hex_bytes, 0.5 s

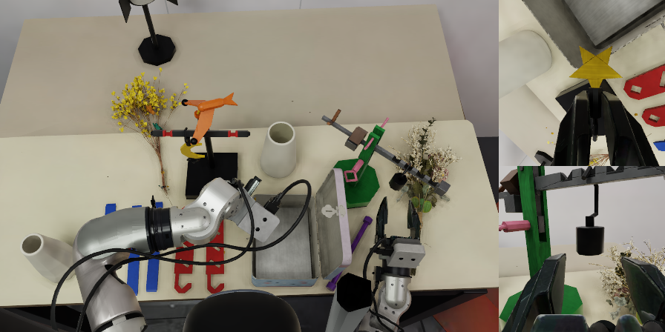R 275 755 308, 11 -25 96, 99 1 -11, 42. L -17 755 315, 19 91 37, -59 41 -70, 8. Camera 864, 0 89 46, 100 1 0

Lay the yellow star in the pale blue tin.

8008008008008008007E09EF81C89066EAA04B8FFF
